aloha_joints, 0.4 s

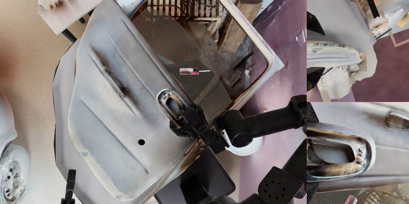R joints -49 -73 73 -145 -108 18 -65, 358 -158 200, 57 12 -82, 16 -99 -4, 100. L joints -39 96 -88 -107 136 -3 -45, 401 356 215, 77 -61 -18, -7 -37 93, 59. Camera 411 -59 1321, 4 -3 -100, -55 -84 0
[-0.677, 1.677, -1.538, -1.876, 2.367, -0.058, -0.787, 0.57, -0.853, -1.279, 1.282, -2.535, -1.892, 0.307, -1.143, 0.97]

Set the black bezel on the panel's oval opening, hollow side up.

[-0.677, 1.677, -1.538, -1.876, 2.367, -0.058, -0.787, 0.58, -0.743, -1.246, 1.229, -2.507, -1.850, 0.282, -1.168, 0.77]
